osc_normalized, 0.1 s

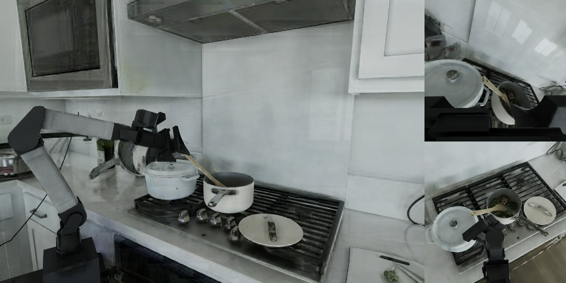R 395 25 250, 91 27 -31, 39 -80 45, 74. Camera -12 -823 461, 54 83 -16, 84 -55 0

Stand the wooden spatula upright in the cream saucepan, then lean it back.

[0.000, -0.004, -0.005, -0.005, 0.005, 0.000, -0.98]
